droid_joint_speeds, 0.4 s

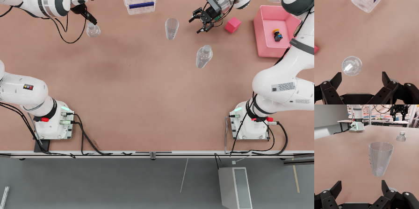R joints -21 54 33 -95 34 109 -133, 536 -246 83, -43 80 -43, 88 48 2, 89. L joints -10 3 -10 -142 -14 160 35, 516 352 162, 23 -18 -96, -66 -75 -2, 89. Camera -296 -15 1035, 33 -1 -94, 0 -100 1

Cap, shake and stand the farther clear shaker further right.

[0.07, 0.11, 0.02, 0.18, 0.01, -0.03, 0.08, 0.00, 0.09, 0.08, 0.00, 0.00, -0.14, 0.11, 0.19, 0.00]
